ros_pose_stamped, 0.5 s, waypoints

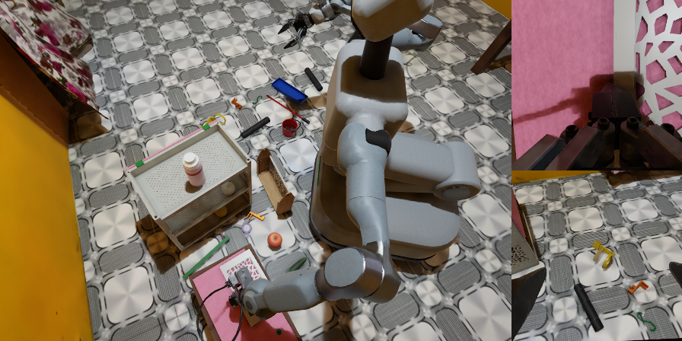R 302 -449 534, 77 31 -57, 39 -92 2, 101. L 315 591 189, 35 -4 -94, -72 -65 -24, 0. Camera 208 707 1366, 9 -49 -87, -98 -18 0
right_pose: {position: {x: 0.3015, y: -0.4491, z: 0.5344}, orientation: {x: -0.867, y: -0.179, z: -0.459, w: 0.081}}
right_gripper: {position: 0.1014}
left_pose: {position: {x: 0.3148, y: 0.5905, z: 0.1895}, orientation: {x: -0.893, y: 0.414, z: -0.170, w: 0.055}}
left_gripper: {position: 0.0000}

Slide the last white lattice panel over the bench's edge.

left_pose: {position: {x: 0.2932, y: 0.5745, z: 0.1884}, orientation: {x: -0.893, y: 0.414, z: -0.168, w: 0.053}}
